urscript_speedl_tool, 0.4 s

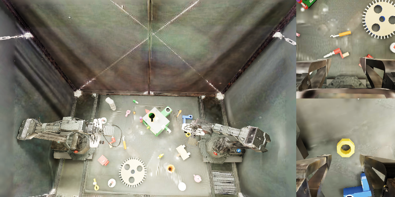R 309 1191 315, -1 100 -2, -96 0 28, 47. L -249 977 233, 29 96 0, -1 0 -100, 51. Camera 1250, 1 90 44, 100 -1 0

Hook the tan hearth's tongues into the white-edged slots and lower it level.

speedl(in_tool([-0.002, 0.000, -0.002, 0.00, 0.00, 0.01]), a=5) # right
rq_move(49) # right
speedl(in_tool([0.000, 0.000, 0.000, 0.00, 0.00, 0.00]), a=5) # left
rq_move(34) # left
